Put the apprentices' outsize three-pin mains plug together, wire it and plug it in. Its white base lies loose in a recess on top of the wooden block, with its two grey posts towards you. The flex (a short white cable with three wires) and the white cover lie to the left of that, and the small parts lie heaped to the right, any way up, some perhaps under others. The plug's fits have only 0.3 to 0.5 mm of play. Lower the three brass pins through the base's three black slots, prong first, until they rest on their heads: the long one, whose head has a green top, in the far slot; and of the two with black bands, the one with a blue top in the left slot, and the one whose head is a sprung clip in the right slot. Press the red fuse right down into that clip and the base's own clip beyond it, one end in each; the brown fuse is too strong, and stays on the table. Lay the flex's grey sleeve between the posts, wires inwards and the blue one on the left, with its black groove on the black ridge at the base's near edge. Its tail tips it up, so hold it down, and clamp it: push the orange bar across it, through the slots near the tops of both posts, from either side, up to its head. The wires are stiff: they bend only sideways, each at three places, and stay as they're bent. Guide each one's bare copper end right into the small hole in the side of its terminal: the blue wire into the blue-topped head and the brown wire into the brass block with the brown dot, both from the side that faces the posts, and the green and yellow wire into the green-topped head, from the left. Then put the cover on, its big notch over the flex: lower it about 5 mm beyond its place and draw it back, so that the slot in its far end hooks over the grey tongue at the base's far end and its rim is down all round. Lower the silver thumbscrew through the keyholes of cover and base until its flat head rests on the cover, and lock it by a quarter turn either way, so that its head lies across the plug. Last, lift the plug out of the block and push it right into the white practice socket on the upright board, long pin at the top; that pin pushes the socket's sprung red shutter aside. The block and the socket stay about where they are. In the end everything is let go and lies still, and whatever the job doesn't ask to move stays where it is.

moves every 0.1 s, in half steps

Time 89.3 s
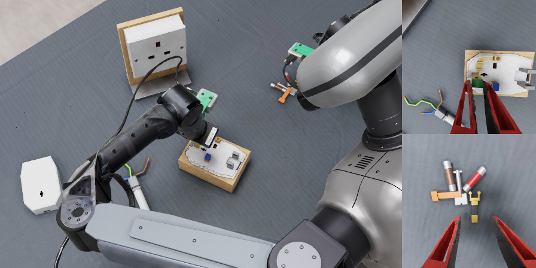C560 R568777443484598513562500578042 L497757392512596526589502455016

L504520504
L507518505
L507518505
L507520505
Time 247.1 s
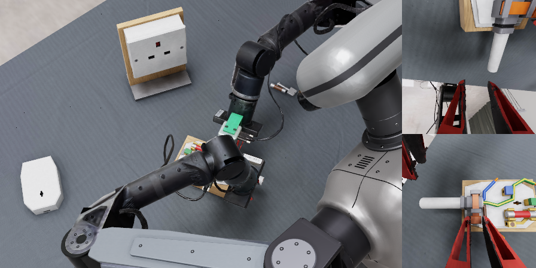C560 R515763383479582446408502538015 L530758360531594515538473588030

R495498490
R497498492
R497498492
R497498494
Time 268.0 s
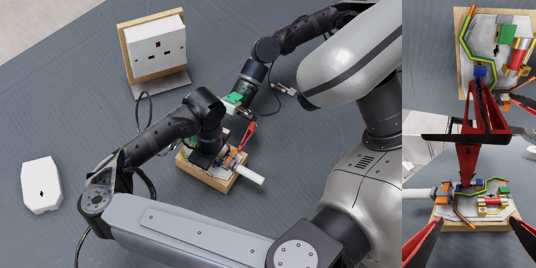C560 R510769395456551426414501552094 L507766380508600500551496586005

R502508500 L508502497
R502508500 L510502497
R502508500 L510502497
R502508502 L510502497
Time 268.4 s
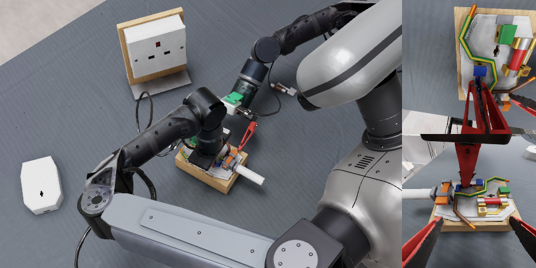C560 R510769395456551426414501552094 L507766380507600501551496586005

R502508500 L510502497
R502508500 L510502497
R502508502 L510502497
R502508500 L508502497
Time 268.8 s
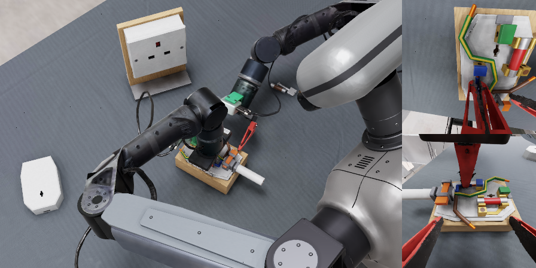C560 R510769395456551426414501552094 L507766380506600501551496586005

R502506500 L508502497
R502508502 L506502499
R502508502 L506500499
R502508500 L504500500
R502508500 L504500500
R502508502
R502508502
R502508502
R502508500
R502508500
R502508500 L502498502
R502508500 L500498502
R502508500 L498498502
R502508500 L496500502
R502508500 L494500503
R502508500 L494498503
R502508502 L494498503
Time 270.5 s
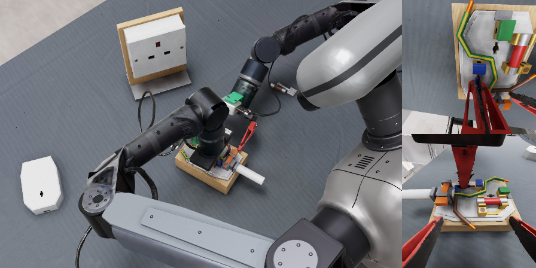C560 R510769395456551426414501552094 L508767380507600501552496585005

R502508500 L492498503
R502508500 L490498503
R502508500 L490498503
R502508500 L488498505
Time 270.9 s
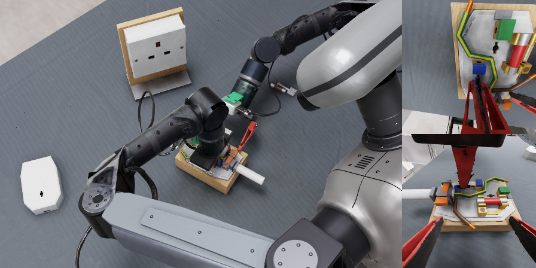C560 R510769395456551426414501552094 L508767380507600500552496585005

R502508500 L488498505
R502508502 L488498503
R502508500 L488498503
R502508502 L488498505
R502508500 L490498503
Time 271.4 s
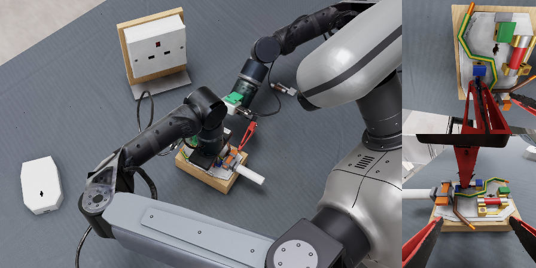C560 R510769395456551426414501552094 L507767380507600500552496585005

R502508500 L494498503
R502508502
R502508502
R502508500
R502508500
R502508502
R502508502 L498500502
R502508500 L496502502
R502508502 L498502502
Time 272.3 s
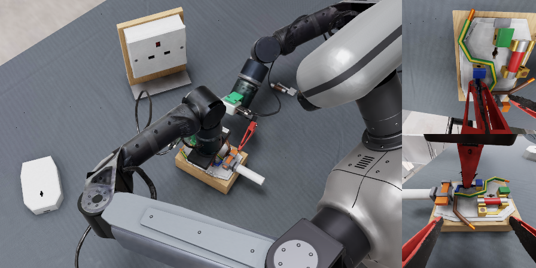C560 R510769395456551426414501552094 L506766381507600500552496586005

R502508500 L498502502
R502508500 L496502502
R502508500 L496502502
R502508502 L496502502
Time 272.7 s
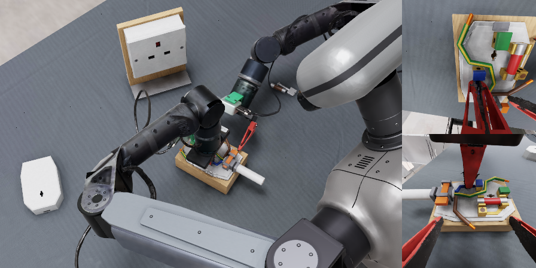C560 R510769395456551426414501552094 L506766381507600501552496585005

R502508500 L496502502
R502508500 L496502502
R502508502
R502508502
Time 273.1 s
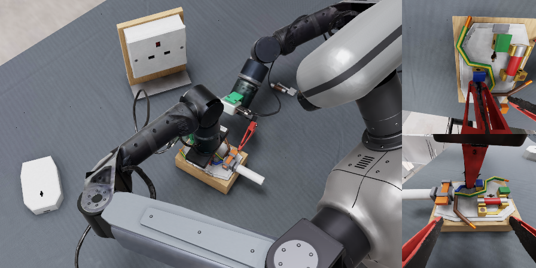C560 R510769395456551426414501552094 L505766382507600500552496585005

R502508500
R502508500
R502508502
R502508500
R502508500
R502508502
R505496506 L498502500500498500514
R507486509 L498502500500498500507
R507474511
R508470515 L508500495
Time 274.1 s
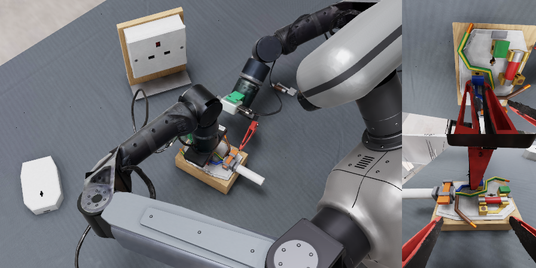C560 R511768396456551426415501552094 L504767383506600501551496586012

R506458518 L509490491
R508450521 L509480491498502498500
R506458518 L505478491
R501474512 L503482494
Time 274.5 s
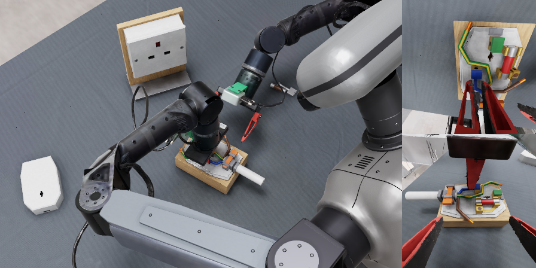C560 R512763398455551427415501552094 L505764382507600501551496586012

R502484504 L505486493
R502486500 L505490493
R502472502498500500460 L504472496
R500460502500500502460 L506454495
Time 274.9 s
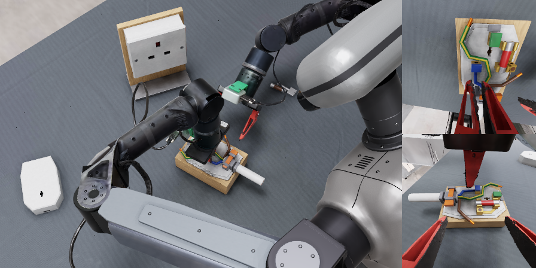C560 R512761398456551426415502552071 L505760382508600501551496586012

R498468504500500502460 L502462498
R499482506500500502470 L502486496
R500490504500500500482 L505500493
R500492504500500500493 L505502493
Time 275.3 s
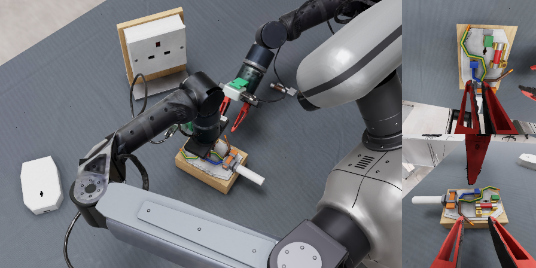C560 R512759398455551426415501552032 L505756383506600502551495586012

R498492504 L505502493
R498492502 L505502493
R498494502 L503502494
R500496502 L502502496
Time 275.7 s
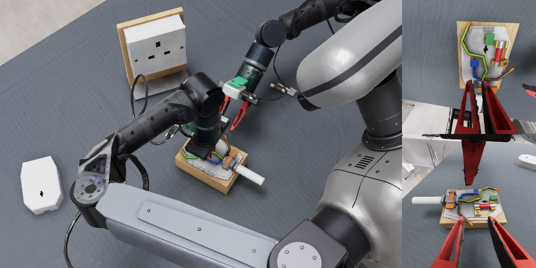C560 R512758399455551426415501552031 L505756382507600501552496586012

hold
hold
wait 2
R506502499504496502500
R520512502515486507500
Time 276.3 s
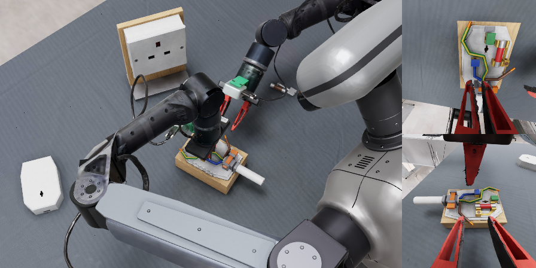C560 R513758399456552426414499550031 L505757382507600501551496586012

R541526512527470511500
R559536524538458514500
R572544539546448518500
R584548552552438517500
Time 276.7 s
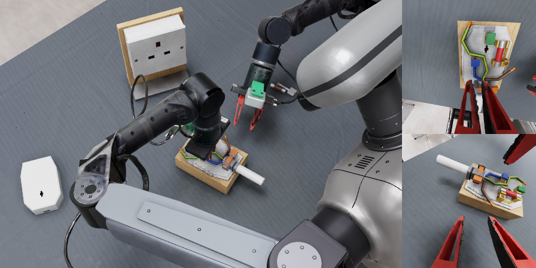C560 R526766404474568431403479515031 L505757382507600501551496586012

R591550569556432515500
R591546585556430513500
R590538598553430507500
R585530606550432501500
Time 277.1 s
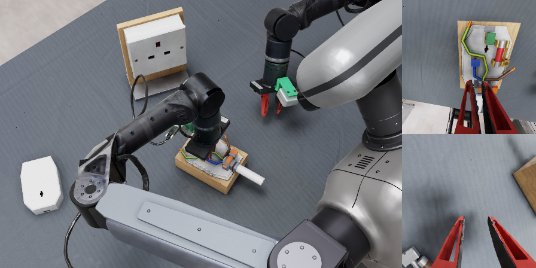C560 R544775421499589455413477456031 L505757382507600501551496586012

R577518605546436497500
R566506598540444494500
R554498583531456493500
R539496565523468494500
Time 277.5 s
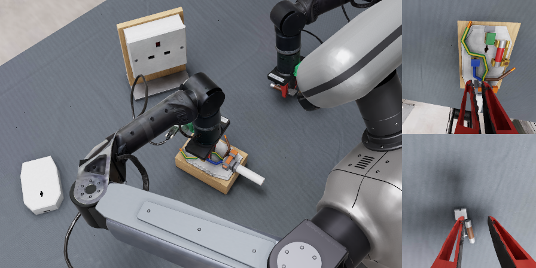C560 R557776438515597482436495423031 L505757382507600501551496586012

R522496540516482496500
R508498517506494499500
R501500506
hold
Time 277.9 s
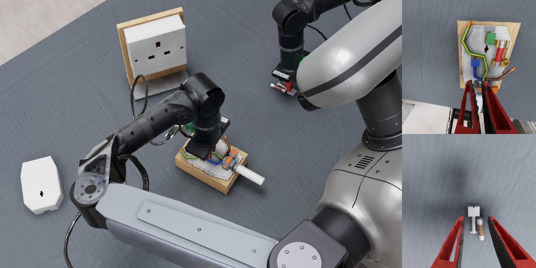C560 R559776442517598487440499420031 L505757382507600501551496586012

hold
hold
L502500504502504500500
L507504511502516500500
L514508523504530502500
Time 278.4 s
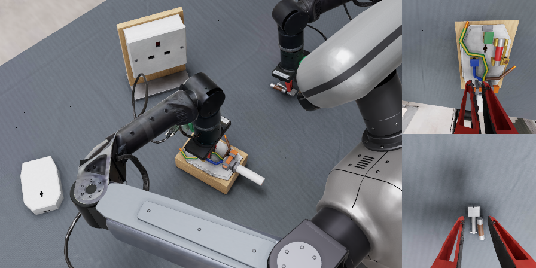C560 R559776442517598487440499420031 L506757382507600501558495581012

L526510536504540502500
L532512543506548501500
L535512547506550503500
L534512543506548503500
